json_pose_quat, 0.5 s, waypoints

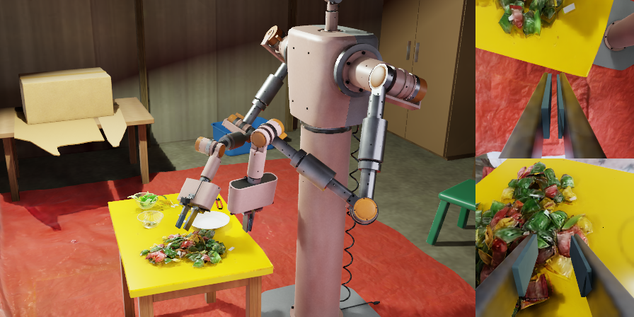R 542 47 48, 58 41 -70, 48 -87 -11, 31. L 417 314 149, 5 -20 -98, -97 -23 0, 4. Camera 938 1682 893, -32 -88 -34, -94 34 0
{"right": {"position": [0.542, 0.047, 0.048], "rotation": [0.146, -0.897, -0.211, -0.359], "gripper": 0.031}, "left": {"position": [0.417, 0.314, 0.149], "rotation": [0.063, 0.779, -0.618, 0.080], "gripper": 0.004}}

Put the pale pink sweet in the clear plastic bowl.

{"right": {"position": [0.557, 0.040, 0.020], "rotation": [0.142, -0.897, -0.215, -0.358], "gripper": 0.030}, "left": {"rotation": [0.063, 0.780, -0.618, 0.080], "gripper": 0.003}}
